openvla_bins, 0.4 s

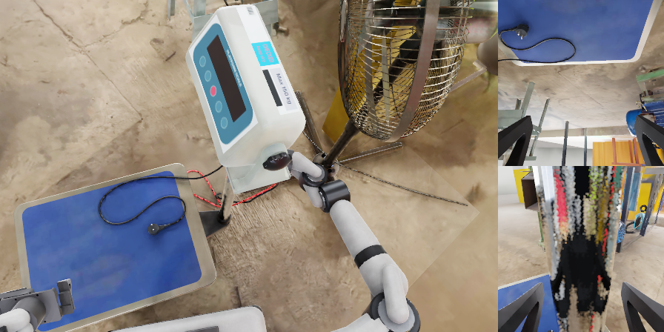R -35 -32 929, -98 -18 -1, 16 -90 41, 66. L -433 263 870, -14 -18 97, -98 18 -11, 89. Camera 1440, 8 -40 -91

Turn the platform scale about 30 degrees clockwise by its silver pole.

121 127 128 128 125 123 192 128 128 128 128 128 128 252
